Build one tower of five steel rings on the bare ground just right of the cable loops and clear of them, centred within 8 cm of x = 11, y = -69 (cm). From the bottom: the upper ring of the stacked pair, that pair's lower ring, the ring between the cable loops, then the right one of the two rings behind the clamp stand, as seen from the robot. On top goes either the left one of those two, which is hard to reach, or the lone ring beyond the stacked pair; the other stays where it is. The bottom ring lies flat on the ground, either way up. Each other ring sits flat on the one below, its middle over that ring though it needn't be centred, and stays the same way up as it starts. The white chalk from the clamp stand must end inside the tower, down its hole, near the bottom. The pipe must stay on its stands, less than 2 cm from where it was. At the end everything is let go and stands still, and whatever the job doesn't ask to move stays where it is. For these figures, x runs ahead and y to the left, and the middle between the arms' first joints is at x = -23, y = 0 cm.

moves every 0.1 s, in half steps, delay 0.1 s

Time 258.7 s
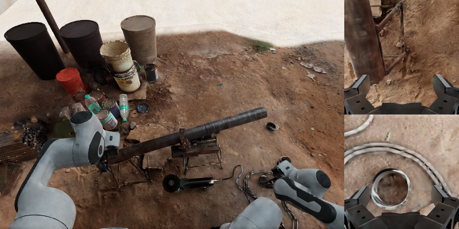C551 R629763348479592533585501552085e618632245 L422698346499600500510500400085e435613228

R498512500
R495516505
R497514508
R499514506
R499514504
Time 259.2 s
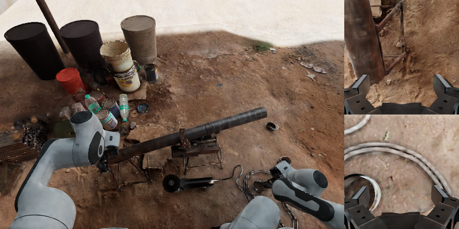C551 R628767349479592533586501552085e621633248 L422698346499600500510500400085e435613228

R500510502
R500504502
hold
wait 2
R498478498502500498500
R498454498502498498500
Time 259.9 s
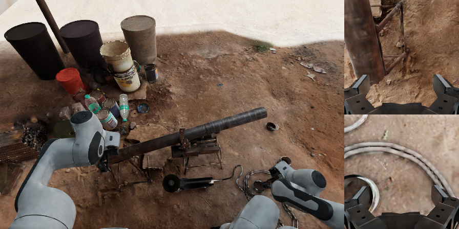C551 R628768349479592534586500552085e622633249 L422698346499600500510500400085e435613228

R494456489500484502500
R490476484499470506500
R487492490502466510500
R492496489503466508500
R490496486503466508500
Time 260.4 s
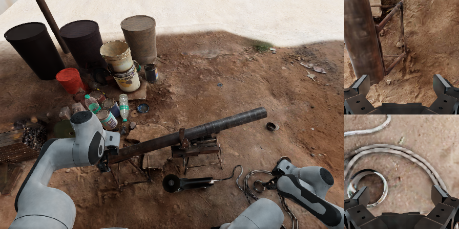C551 R626761347471591529573501569085e618637238 L422698346499600500510500400085e435613228

R490494488503466508500e512538473
R490494488503466508500
R490496486501466508500
R490496488501466508500
R489496490503466508500
